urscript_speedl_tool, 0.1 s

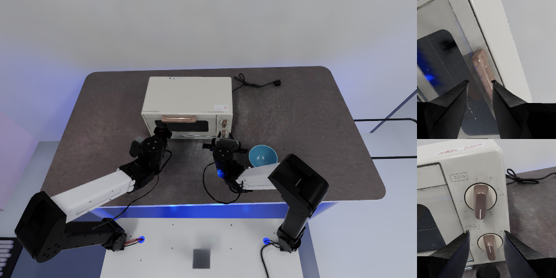R 54 737 487, 2 19 98, 98 18 -6, 35. L -174 670 473, 7 25 96, 40 -89 20, 25. Camera 865, -1 84 54, 100 2 0

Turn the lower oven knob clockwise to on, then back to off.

speedl(in_tool([-0.043, 0.007, 0.016, -0.02, -0.11, -0.20]), a=5) # right
rq_move(150) # right
speedl(in_tool([-0.015, 0.004, -0.006, -0.11, 0.07, -0.27]), a=5) # left
rq_move(174) # left
